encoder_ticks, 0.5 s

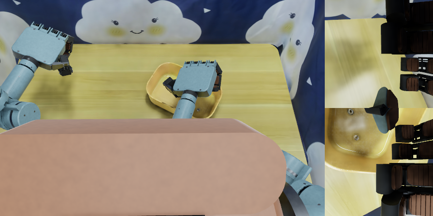R joints 132 -113 -139 -56 -67 74 53, 463 -142 89, -5 -32 -95, -74 65 -17, 7, tips -69 -82 98, -69 -100 105, -44 -103 98, -14 -82 62, 5 -92 52. L joints -31 106 -117 120 -13 -88 31, 508 274 167, 2 15 -99, 100 9 4, 21, tips -72 82 101, -70 109 105, -48 122 106, -12 82 60, 8 91 52. Camera 8 -14 846, 44 -2 -90, -1 -100 1
3546,764,463,1412,1287,2890,2655,7,-69,-82,98,-69,-100,105,-44,-103,98,-14,-82,62,5,-92,52,1692,3252,717,3418,1898,1051,2396,21,-72,82,101,-70,109,105,-48,122,106,-12,82,60,8,91,52

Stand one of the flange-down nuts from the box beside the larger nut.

3543,765,470,1391,1299,2883,2633,6,-70,-82,98,-69,-101,105,-44,-103,98,-14,-82,62,5,-92,52,1692,3252,717,3418,1898,1051,2396,21,-72,82,100,-70,109,105,-48,122,106,-12,82,60,8,91,52
